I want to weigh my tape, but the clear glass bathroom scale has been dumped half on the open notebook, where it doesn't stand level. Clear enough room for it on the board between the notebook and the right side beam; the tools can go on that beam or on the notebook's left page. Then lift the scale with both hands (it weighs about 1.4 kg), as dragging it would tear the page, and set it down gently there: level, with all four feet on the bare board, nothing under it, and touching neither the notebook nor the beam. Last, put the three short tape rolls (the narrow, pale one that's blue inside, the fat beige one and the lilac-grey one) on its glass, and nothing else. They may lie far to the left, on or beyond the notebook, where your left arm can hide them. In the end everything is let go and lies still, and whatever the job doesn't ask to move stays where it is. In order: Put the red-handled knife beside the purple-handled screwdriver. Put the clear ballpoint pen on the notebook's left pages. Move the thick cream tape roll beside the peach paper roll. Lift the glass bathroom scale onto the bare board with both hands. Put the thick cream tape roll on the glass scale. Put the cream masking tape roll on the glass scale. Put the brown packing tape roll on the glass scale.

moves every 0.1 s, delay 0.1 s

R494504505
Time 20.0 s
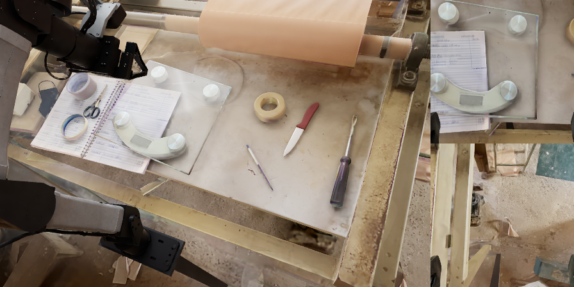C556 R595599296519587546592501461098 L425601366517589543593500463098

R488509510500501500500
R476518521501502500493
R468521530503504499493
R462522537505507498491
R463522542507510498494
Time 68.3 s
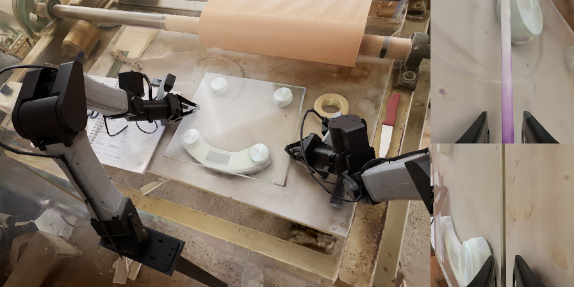C556 R504671346437551559552584482016 L442672390577556531563427475026

R502506499497501499490 L506509505
R502506499497501499490 L506509505
R502506499497501499490 L506509505
R502506499497501499490 L506509505
R502506499497501499490 L506509505
R502506499497501499490 L506509505
R502506499497501499490 L506509505
R504502498497501499515 L504507501500500498515
R506498497497501499515 L502504498500500498515
R507494497498501500512 L501501498499499498513
R506491495498499501500 L495503501494495497500
R507495491496497502500 L492500503491493496500
R508493490496497503500 L489496506490492495500
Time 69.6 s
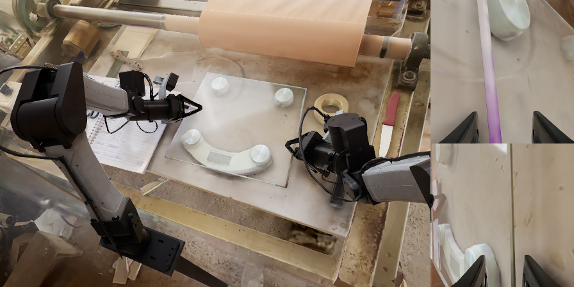C556 R506669347442553562554582480030 L443670388578555529563431464040

R509489489497496504500 L484491511490491495500
R509485488498495504500 L479486516491490494500
R510482489498495505500 L475483521493489494500
R510486486497494504500 L472481523494489494500
R509495483493494504500 L472481523494488495500
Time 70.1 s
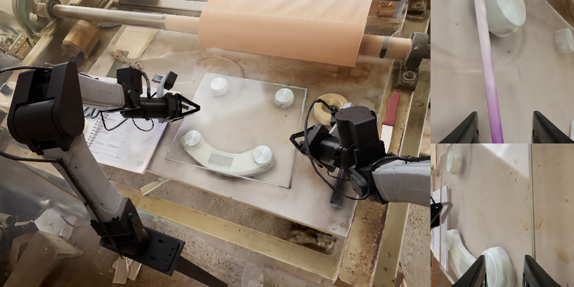C556 R509661348443550565554582483030 L442667386579556524561430463040

R507500480491494503500 L474480523494487496500
R505498480491492500500 L475475520492486501500
R504493481492490497500 L472482514486482508500
R504488484494485490500 L448498507479478517500
R503483488497481484500 L425512503476474524500
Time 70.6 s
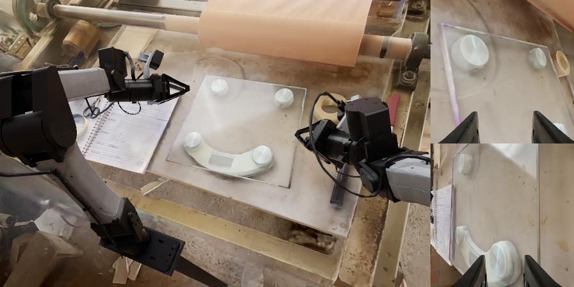C556 R511655346444553564558580485030 L440649391581551529559433454040

R509487494499476475513 L402525499475472527500
R516497497498473469513 L392535493474471527500
R530513506497471464525 L390538488474472528495
R541529513496471462519 L391537486474473529495
R549548518493471460527 L390535486475473530495
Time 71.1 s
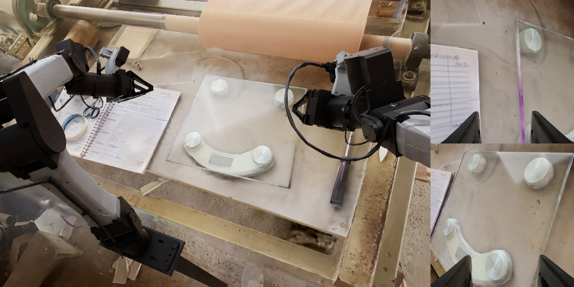C556 R517639356452564559585550515061 L409644391555574538583453470036

R551557517491471460518 L388536484476472530500
R545552514492472463523 L387539482475471529500
R540544511493473467515 L386541480475470528500
R530537504493477475514 L393540481477471525500
R523534500492482482506 L401537481479471523500
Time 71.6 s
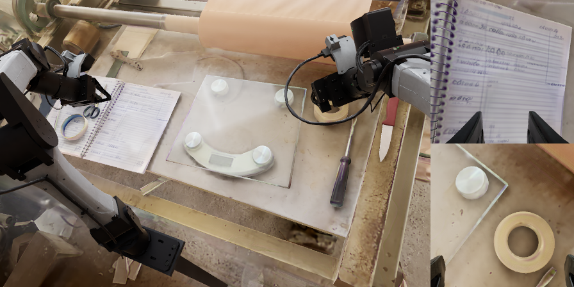C556 R532648369473581552592506538094 L380644388525589538596480483034

R515532492490488491500 L417535482481473519500
R509529489489493497500 L429534484483474515500
R506527487489496502500 L445533486485475509500
R504525489490498504500 L455533487487476506500
R503525489490498505500 L461532488488476503500
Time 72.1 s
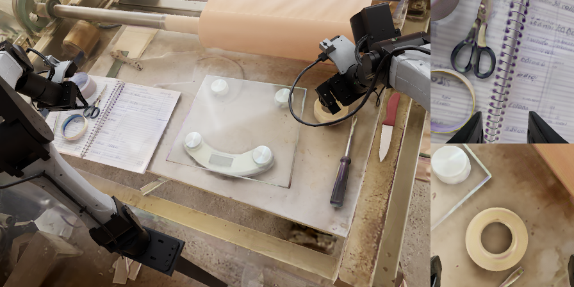C556 R536650370481584550587491549098 L364645386506594533599498489034

R502525489490499505500 L463532488489476502500
R500523490490499506500 L464531489489476502500
R496515492493498506500 L464531489489476502500
R494506495496498505500 L469529491490477501500
R494498498499499503500 L477522494492480501500
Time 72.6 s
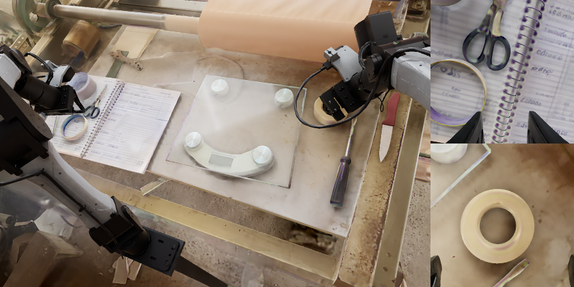C556 R538657368479588542587497549098 L359648385502596529600499494034

R496495501 L486514497495483501500
R498496502 L492506499497487501500
R499497502 L495502499499489500500
L498501499500492499500
L501502500500494498500
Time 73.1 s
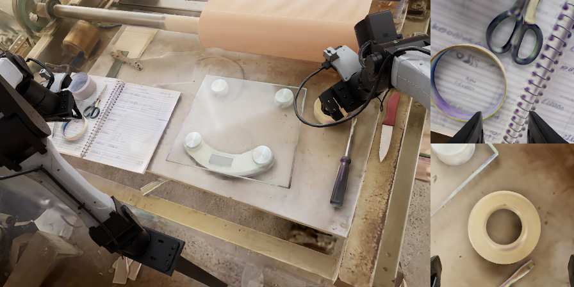C556 R537656367476588542586500550098 L355653383497597524600502506034

L502502500500496498500
L502502499
L502502499
L502502499
L502502499
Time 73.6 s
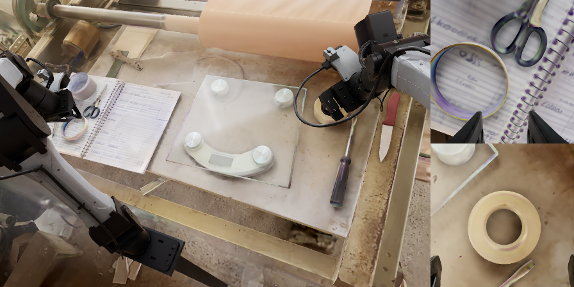C556 R537656367476588542586500550098 L354652384496597524599501511034

L502502499
L502502499
L502501499
R499508504501500500500 L502509502500502499500
R497516508502500501500 L502516504
R494528512 L502525507501502500500
R493539514502500501500 L503530508
R492543511 L502528509
R491540508 L500523509503502501500
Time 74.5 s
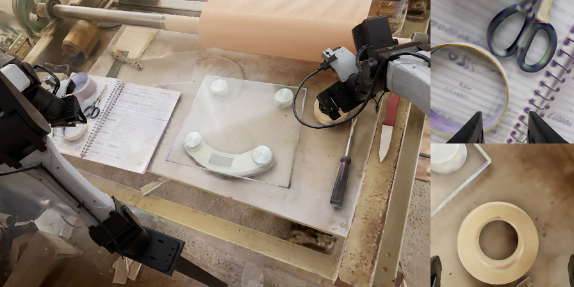C556 R537662371476586544587499549098 L354660384497597523599500511034

R491529507 L500517509503502501500
R492522506 L501513509503502501500
R494515503 L501508507
R496512501 L503504505
R496509500 L504502503
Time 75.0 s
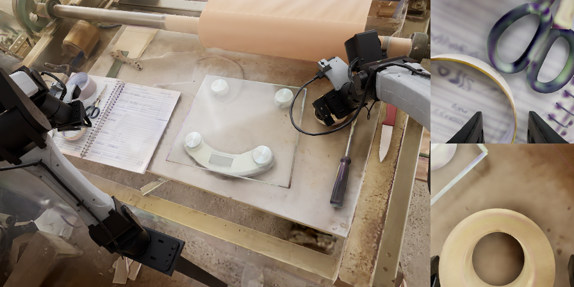C556 R535670374475586545587499549098 L353666386497597525599501511034

R496509499 L504501503
R496510498 L505501502
R496510498 L505502501
R497509497 L504502501
R498508497 L503501501
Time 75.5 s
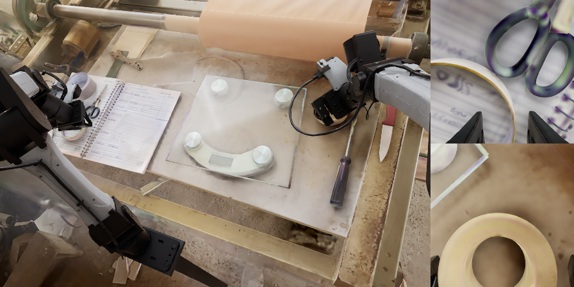C556 R534670375475586545587499550098 L354667386497597526599501510034

R500505497499500500460 L501500501500501500467
R501503498499500500460 L501500500500500500467
R501501499499500500460 L500500500500500500487
R501502499499500500460 L500500500499500500495
R501502499499500500460 L500500500499500500495
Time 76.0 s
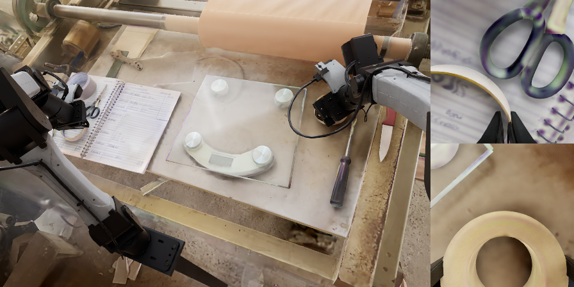C556 R534672374475586545587499550083 L354667387497597526600501509007

R501501499 L500500500499500500495
R501501499
hold
hold
hold
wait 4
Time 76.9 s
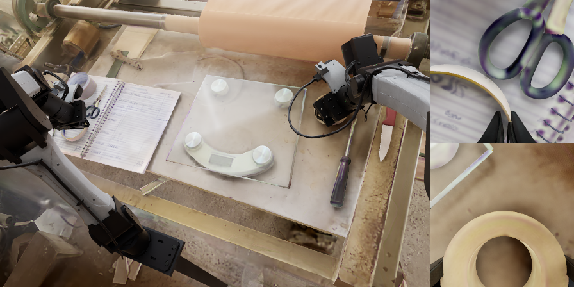C556 R534672374475586545587499550083 L354667387497597525600501509007

R500491499 L500490499
R500481498 L500479499500501500495
R494461496500497500490 L501457499500507501495
R488441497501494500490 L502438500501513501495
R463435496504492500490 L527439496501520502495
R438435493507490501490 L554449489500525501495
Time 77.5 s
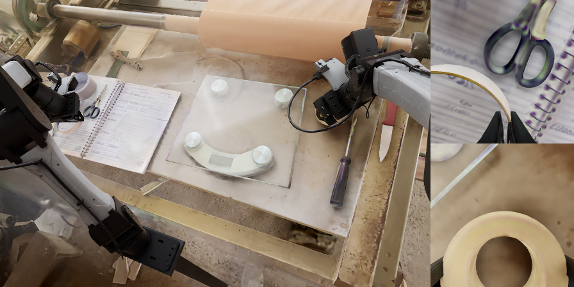C556 R533665373475589539586501551083 L354655389498597525600502501007

R418449485506489501490 L579470482499525500495
R412455482505491502490 L588486480498523499495
R425462489507494503490 L585498480499520499495
R441472497509496503490 L579503484500518500495
R467494502507497502490 L575502487502517500495
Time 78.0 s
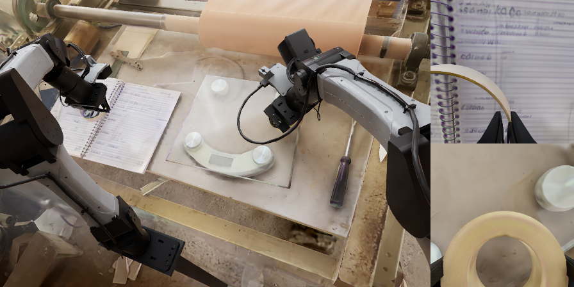C556 R501659364469589534576502565083 L386650383506598518595500469007

R487508509507499502490 L573500492504515501495
R497513514507500502490 L572500493505514501495
R500514513507500502490 L572500493505514501495
R498506514508500502490 L572501493505513501495
R498501514508500503490 L572501494504513500495
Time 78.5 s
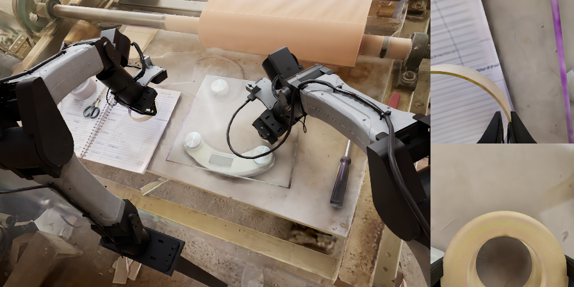C556 R496666363469589533574502567083 L420654378511599513582498442007

R500500511506500502490 L571502494504511500495
R501500508505500501490 L569505495503509499495
R501500506504500501490 L561509499503507499495
R502500506503500501490 L554508503503506499495
R502499505 L537511507504507499495
